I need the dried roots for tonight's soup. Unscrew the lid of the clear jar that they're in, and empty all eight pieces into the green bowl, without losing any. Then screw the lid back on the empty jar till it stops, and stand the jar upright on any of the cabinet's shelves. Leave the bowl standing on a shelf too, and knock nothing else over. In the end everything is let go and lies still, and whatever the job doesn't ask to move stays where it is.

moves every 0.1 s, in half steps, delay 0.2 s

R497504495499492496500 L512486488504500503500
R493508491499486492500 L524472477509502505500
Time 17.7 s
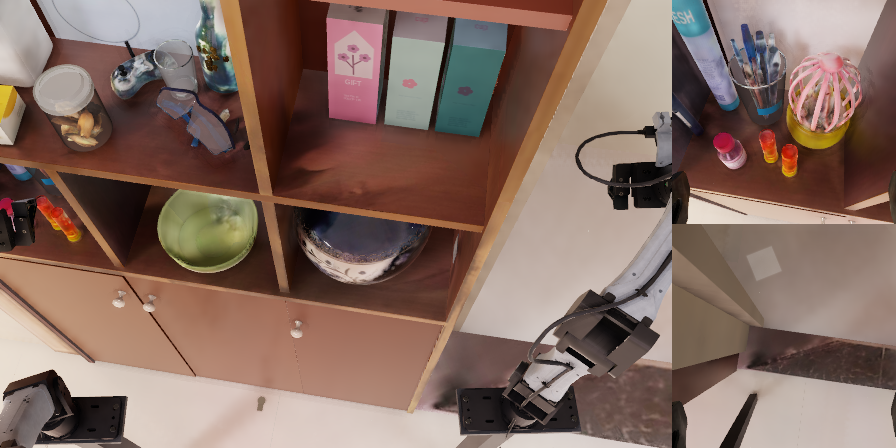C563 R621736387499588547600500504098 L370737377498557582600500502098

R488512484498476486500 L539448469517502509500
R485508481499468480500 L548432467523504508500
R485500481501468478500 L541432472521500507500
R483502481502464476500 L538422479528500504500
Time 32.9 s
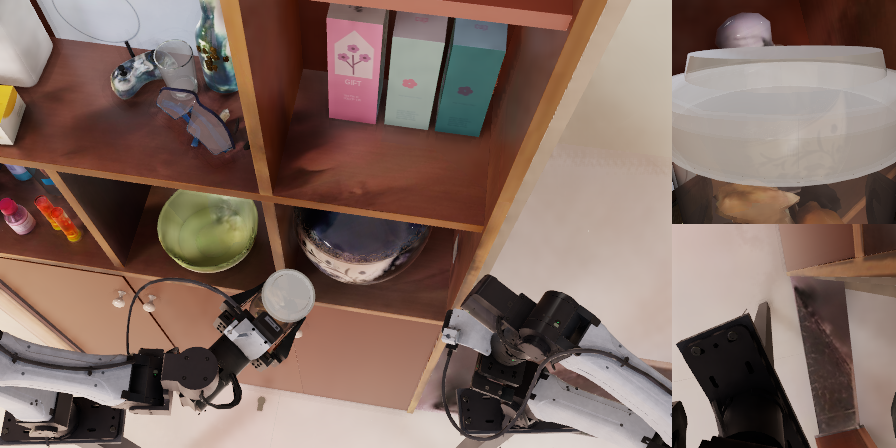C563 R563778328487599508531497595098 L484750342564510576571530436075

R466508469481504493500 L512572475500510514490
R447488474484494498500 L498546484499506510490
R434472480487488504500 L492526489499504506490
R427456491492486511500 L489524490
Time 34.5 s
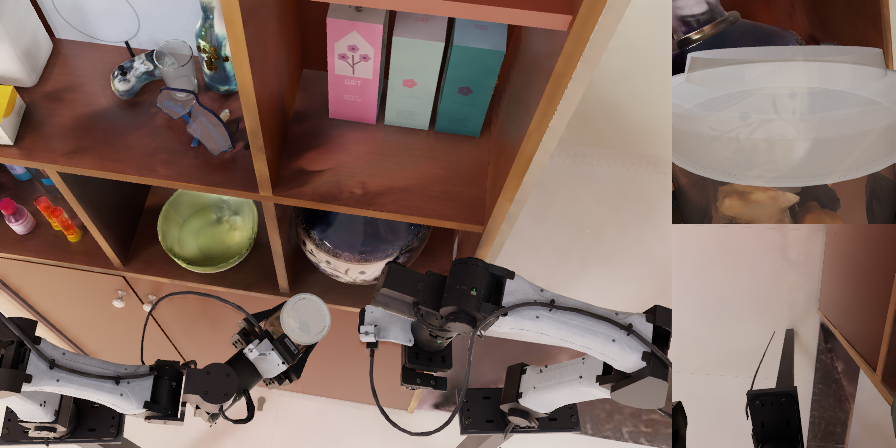C563 R527756325478597494503507600098 L487761338568515572565534432075

R451456517517482511500 L496504497
R438448521520480513500 L494504497
R459466518517486509500 L494504497
R456470522519486507500 L496504497
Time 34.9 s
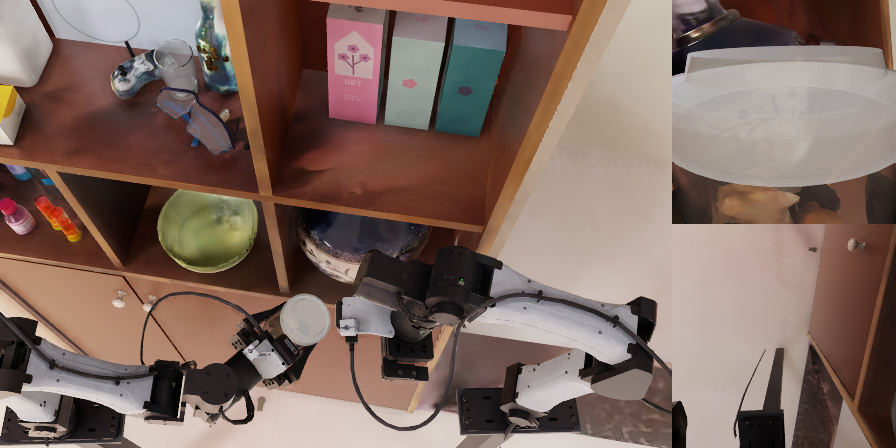C563 R517749326471596496495502600098 L487761338568515572565534432075

R445468526519484507500 L496504497
R435464531521482509500 L496504497
R454476525517484507500 L496504497
R461484520517486505500 L496504497
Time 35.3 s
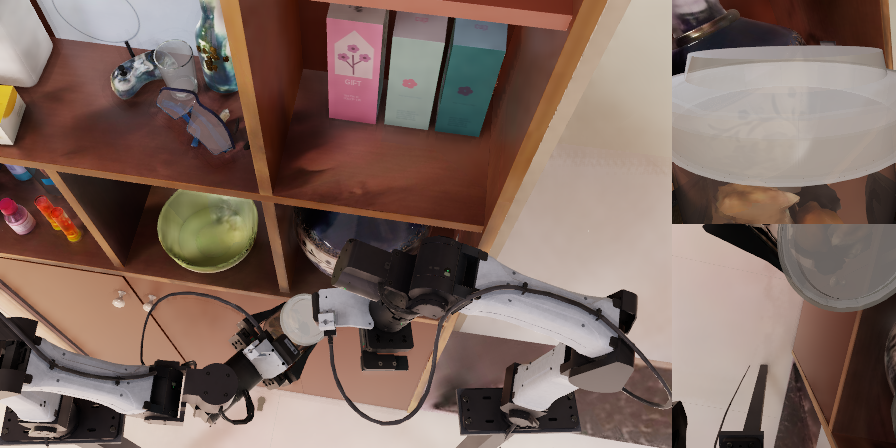C563 R508743329466594500488496599098 L487761338568515572565534432075

R462488521516486504500 L496504497
R461492520514488502500 L496502497
R463496517512488502500
R469496516512490502500
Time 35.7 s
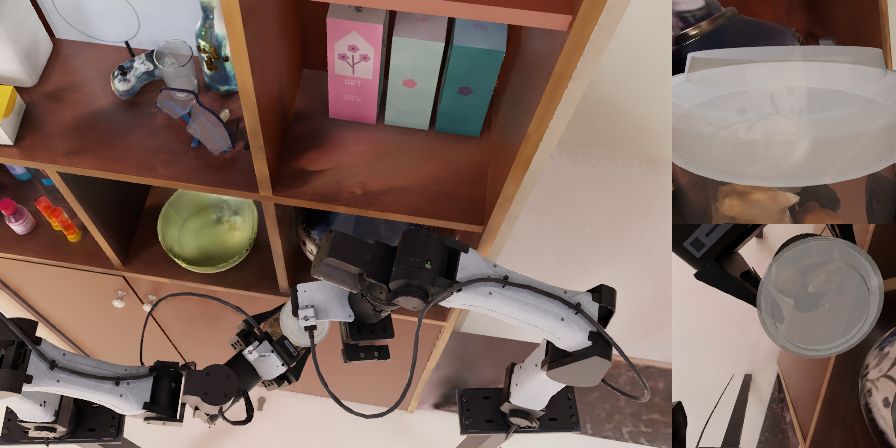C563 R501741331464593502482491598098 L487762338568516571564534431075

R476494513512492502500 L498496502
R480494513512492504500 L498496502
R480494513510494501500 L500496500
R480496511510494501500 L500494500
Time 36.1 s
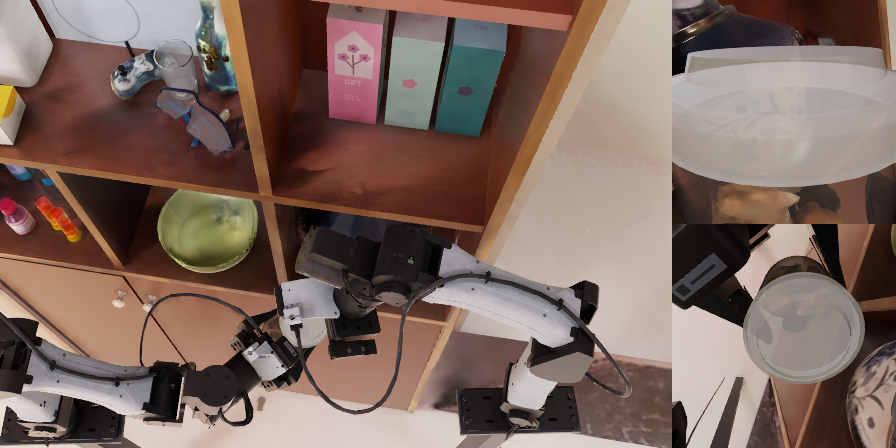C563 R497740333463593502479489597098 L487763338568516571564535431075

R478496513510494501500 L500494500
R486500510508494501500 L500494502
R491498509508496501500 L500494502
R495500507508496501500 L500494502
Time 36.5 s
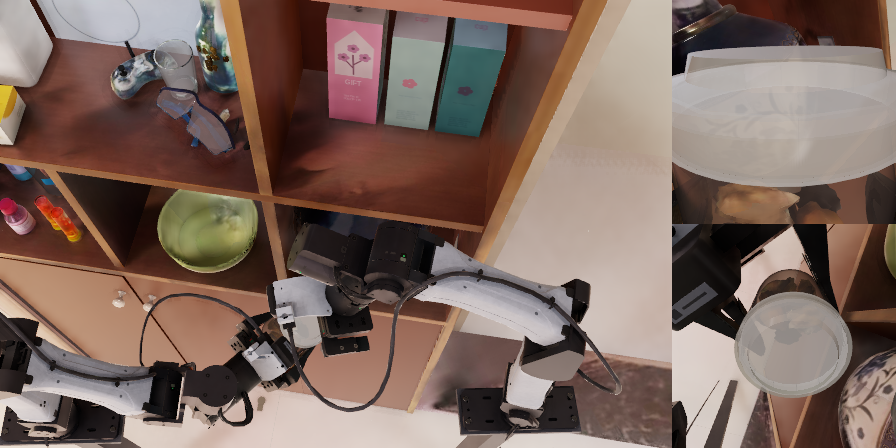C563 R495740333462593503477488596098 L487763338568516571564534431075

R497500508508498501500 L500494502
R497500508506498501500 L500494500
R497500508506498501500 L500494500
R497500508506498501500 L500494502
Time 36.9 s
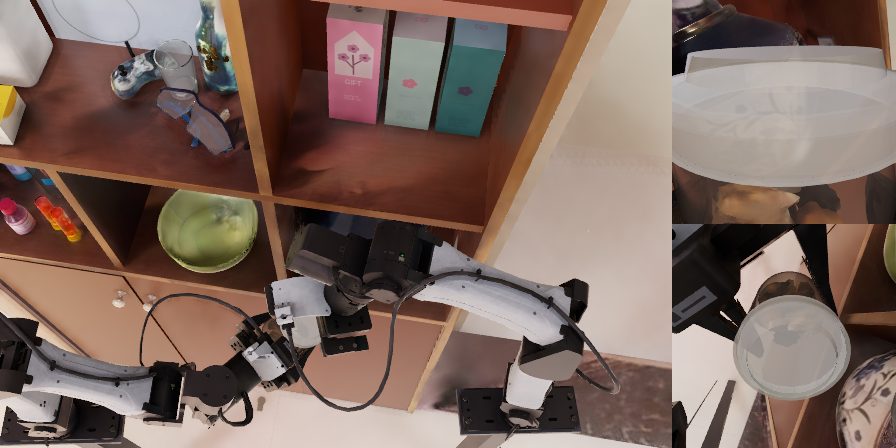C563 R495740333462593503476487596098 L487762338568516571564534431075

R497500508508498501500 L500494502
R497500510508500501500 L500494502
R497500508506500501500 L500494502
R497500508506500501500 L500496500
R497500508506500501500 L500494500
R497500508506500501500 L500496502
R497500508506500501500 L500496502
R497500510506500501500 L500496500
R497500508506498501500 L500496502
R497500506 L500496502
R497500504 L500496502
L500496500
L500496500
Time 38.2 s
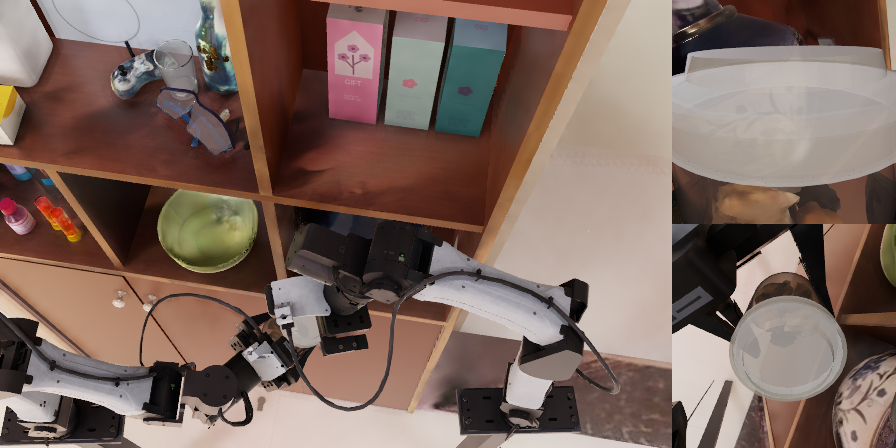C563 R494740334462592504475486596098 L487762338568516571564534431075

L500496502
L500496502
L500496500
L500496500
L500496502
L500496500
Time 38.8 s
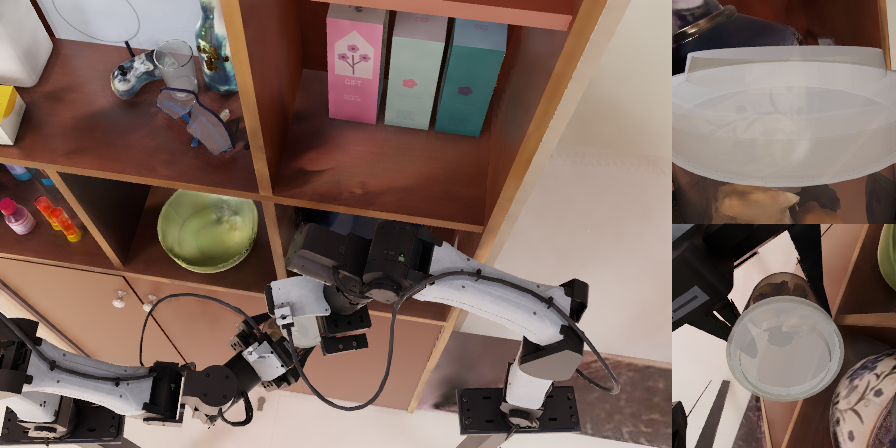C563 R494739334462592505475485596098 L487762338568516571564534431075

L500496500
R496510499500502500500 L500496500
R494520499 L500496502
R492536499496504497500 L500496502
R498550498495506495500 L500496500
R500548498495508495500
